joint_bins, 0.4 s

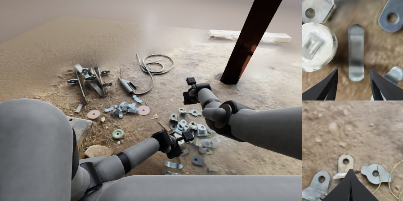R joints -29 -16 25 -41 -31 33 -15, 679 -164 119, 57 7 -82, 13 -99 0, 0. L joints -6 15 -53 -89 -18 47 -32, 404 -71 33, 12 -40 -91, -96 -29 0, 45. Torso joints 20. Base. Camera 65 59 744, 70 -1 -72, 0 -100 1

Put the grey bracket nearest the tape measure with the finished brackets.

128 128 128 128 128 128 128 0 130 124 128 136 126 123 128 131 128 128 128 128
